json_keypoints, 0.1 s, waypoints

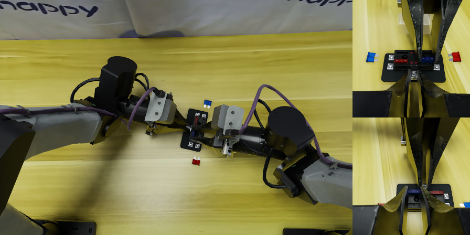R 234 -12 47, 19 95 -23, 98 -20 -2, 18. L 257 9 23, -20 -95 -22, -98 20 1, 10. Camera 138 16 605, 23 3 -97, 3 -100 -2
{"right": {"points": [211.1, -126.5, 74.9, 215.1, -8.2, 47.3, 252.1, -15.7, 46.7]}, "left": {"points": [280.4, 124.0, 50.0, 242.2, 12.4, 23.1, 271.6, 6.4, 22.9]}}

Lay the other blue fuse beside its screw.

{"right": {"points": [213.6, -124.0, 102.4, 226.6, -7.2, 76.2, 246.2, -11.2, 75.9]}, "left": {"points": [277.8, 128.8, 42.4, 247.5, 16.5, 11.3, 267.2, 13.2, 10.4]}}
